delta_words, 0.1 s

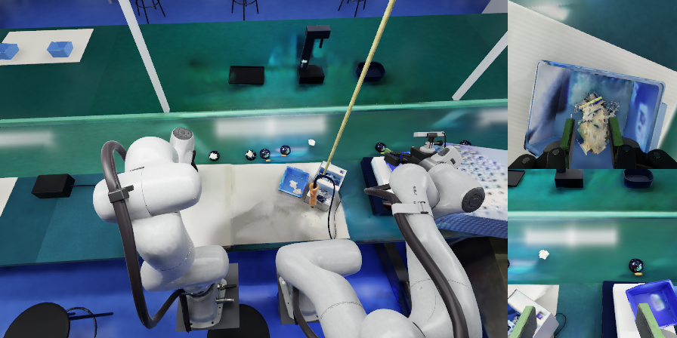R 520 786 561, -6 55 83, 100 0 7, 86. L -344 1081 606, -26 96 -2, -44 -11 89, 31. Camera 1176, 0 85 52, 100 0 0

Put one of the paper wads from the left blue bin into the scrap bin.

L right 10 up 51 near 5 tipnear 4 cw 12 tipright 3 close 31
